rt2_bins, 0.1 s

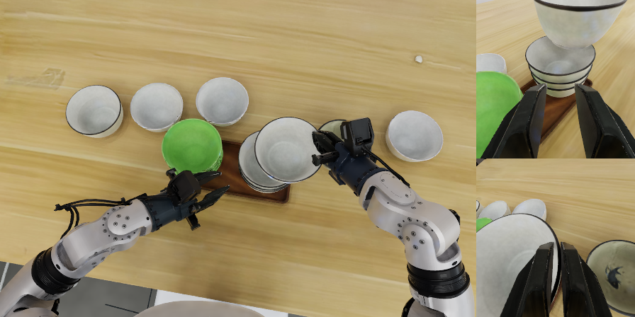R 358 -121 173, 71 49 -51, 43 -87 -24, 6. L 264 33 134, 60 -71 -36, -76 -65 1, 24. Camera 123 -20 693, 32 5 -95, 15 -99 0

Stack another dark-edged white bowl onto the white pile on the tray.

0 128 131 127 128 127 130 255 128 128 128 128 128 128 181
